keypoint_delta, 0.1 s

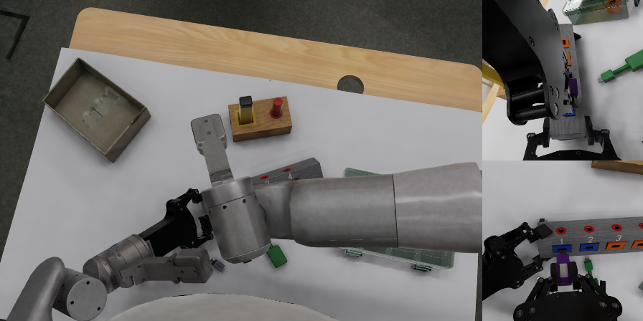R -21 858 130, -7 98 17, 95 1 32, 17. L -57 902 144, 68 50 53, 28 50 -82, 44. Camera 944, 0 97 25, 100 0 0

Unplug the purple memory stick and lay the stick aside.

R503493493514499509482499498 L500500500488478536512522464
